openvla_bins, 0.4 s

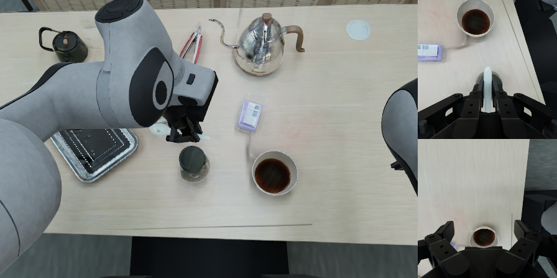R 348 6 630, 1 35 94, -1 94 -35, 85. L -31 -14 716, 27 49 83, -31 86 -41, 11. Camera 894, 0 -34 -94

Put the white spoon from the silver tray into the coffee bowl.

128 128 128 128 128 128 255 165 139 121 124 147 142 0
